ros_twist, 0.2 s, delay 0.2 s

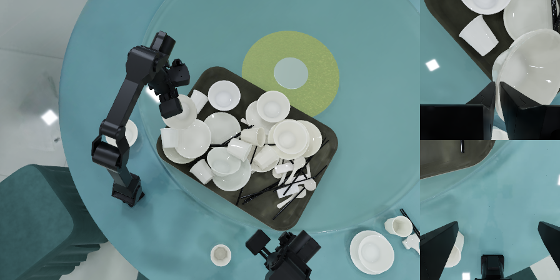R 189 -230 139, 8 0 -100, 0 -100 0, 82. L 315 324 183, 15 -18 -97, -47 -88 8, 3. Camera 131 -35 1147, 17 18 -97, 71 -70 -1

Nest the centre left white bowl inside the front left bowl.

right_twist: {linear: {x: 0.000, y: 0.000, z: 0.000}, angular: {x: 0.00, y: 0.00, z: 0.00}}
right_gripper: {position: 0.082}
left_twist: {linear: {x: -0.217, y: 0.136, z: -0.128}, angular: {x: 0.20, y: 0.69, z: -1.32}}
left_gripper: {position: 0.000}
